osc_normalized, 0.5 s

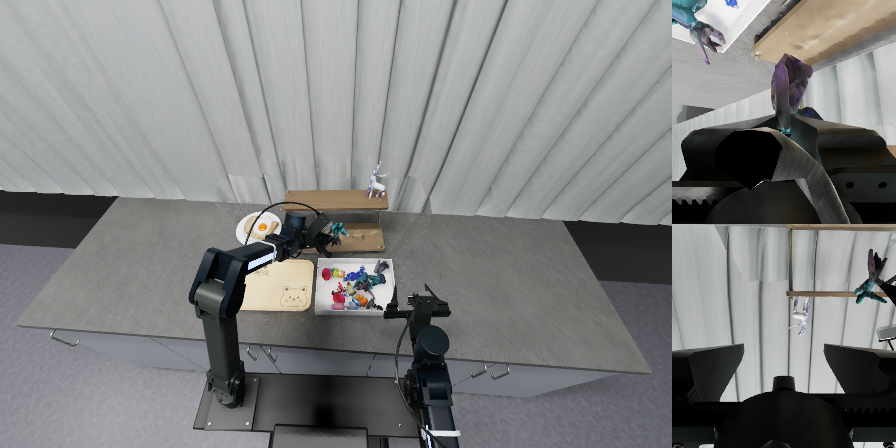R 244 -236 276, 100 3 -6, -3 100 -1, 84. L 460 2 214, 50 -65 -57, 79 61 -1, 11. Camera -107 -34 987, 63 2 -77, 2 -100 0

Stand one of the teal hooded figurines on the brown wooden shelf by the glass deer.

[0.000, 0.000, 0.000, 0.000, 0.000, 0.000, -1.00, 0.175, 0.038, 0.291, -0.166, -0.388, -0.055, 1.00]
